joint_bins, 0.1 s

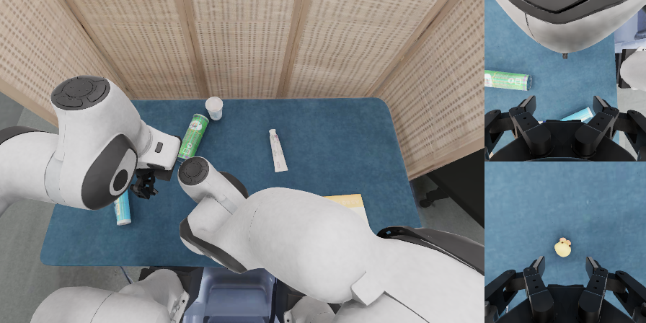R joints 25 16 24 -137 -13 151 105, 316 134 84, -1 0 -100, -100 0 1, 61. L joints 0 -40 -1 -154 1 112 45, 321 249 309, -4 3 -100, -100 2 4, 85. Camera 183 6 877, 35 6 -94, 16 -99 0

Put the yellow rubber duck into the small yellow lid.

128 131 126 128 125 131 130 183 128 128 128 128 128 128 128 255
